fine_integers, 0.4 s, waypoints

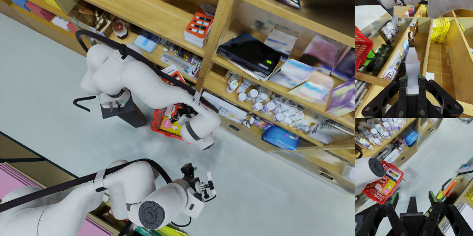R 348 -354 40, 48 0 -88, 1 -100 1, 90. L 388 92 -61, -14 96 -25, -15 23 96, 31. Camera 287 -230 782, 6 22 -97, 96 -27 0
34785,-35414,3955,30383,172,7791,9021,38838,9231,-6136,3217,-24470,-19123,3094

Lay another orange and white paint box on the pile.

34784,-35415,3954,30384,172,7790,9080,35322,11744,4506,-2652,-24665,-22853,0
